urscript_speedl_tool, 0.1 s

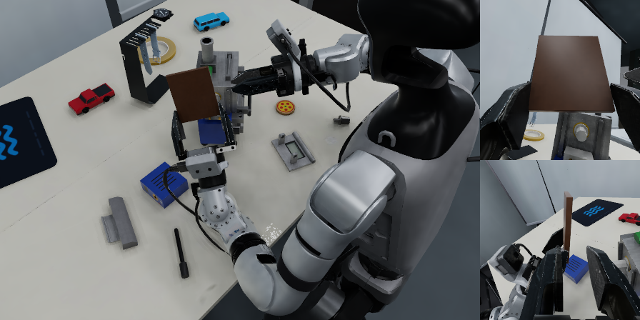R -4 466 524, -98 16 -11, -6 31 95, 23. L -73 505 497, -20 -64 74, 98 -17 11, 72. Camera 711, 0 79 61, 100 0 0

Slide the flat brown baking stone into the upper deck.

speedl(in_tool([0.005, 0.000, 0.004, 0.00, 0.00, 0.00]), a=5) # right
rq_move(181) # right
speedl(in_tool([0.000, 0.000, 0.000, 0.00, 0.00, 0.00]), a=5) # left
rq_move(157) # left
